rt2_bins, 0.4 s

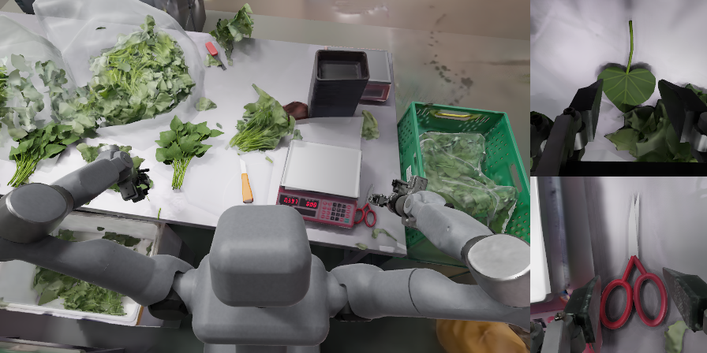R 344 -408 103, 45 7 -89, -21 -96 -18, 55. L 397 473 69, 23 12 -97, -45 89 0, 48. Camera -86 -6 1095, 47 1 -88, 2 -100 0

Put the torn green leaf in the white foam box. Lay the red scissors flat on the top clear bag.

0 128 126 121 127 126 117 96 128 128 128 128 128 128 117
